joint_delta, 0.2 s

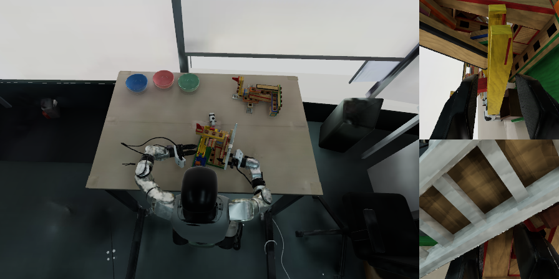R joints -28 -38 25 26 45 -17 68, 297 -69 93, 23 97 -1, 97 -23 0, 26. L joints -62 51 -64 50 28 -71 19, 323 54 107, 26 -96 -14, -27 6 -96, 34. Camera -180 -18 1139, 48 0 -88, 4 -100 2

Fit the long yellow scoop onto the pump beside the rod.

R500500500500500500500474 L497499502509510494509501
